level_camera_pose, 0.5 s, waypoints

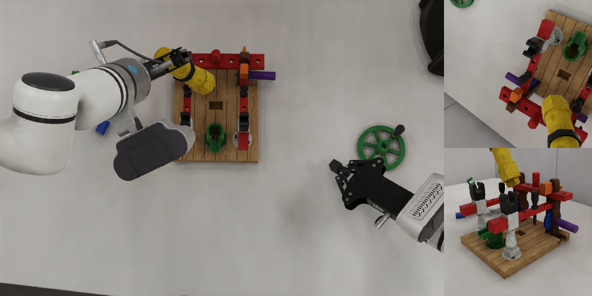R 183 970 247, -67 44 59, 66 0 75, 0. L -72 805 355, 28 80 52, -85 46 -25, 30. Camera 1018, 0 96 28, 100 0 0
R546743312433544559566500575000 L482701339528580552415546475030

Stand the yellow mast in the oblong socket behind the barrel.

R546742312 L497715340503587549400504500000
